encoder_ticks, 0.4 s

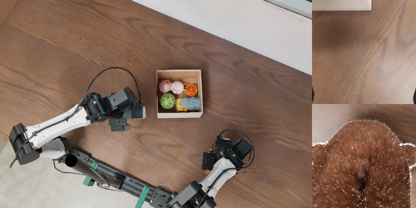R joints -23 87 47 -49 -4 -41, 223 -333 47, 6 5 -100, 31 -95 -3, 90. L joints -39 79 72 -64 1 26, 233 63 194, 26 -21 -94, -88 -45 -14, 90. Camera 24 -155 1428, 22 10 -97, 42 -91 0
1784,3036,2586,1492,2002,1578,90,1602,2946,2865,1323,2061,2348,90

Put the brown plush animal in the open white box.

1791,3056,2589,1493,2007,1583,84,1602,2946,2865,1323,2061,2348,91
